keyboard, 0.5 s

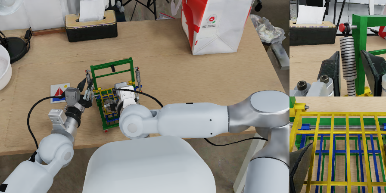R -95 934 739, -23 60 77, 96 0 29, 71. L -200 879 771, 22 4 98, 96 -18 -20, 22. Camera 1037, 0 78 62, 100 0 0

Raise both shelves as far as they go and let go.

R> d3 r15 s11 i4 z11 L> a19 f10 s32 k6 q2 j1 z36
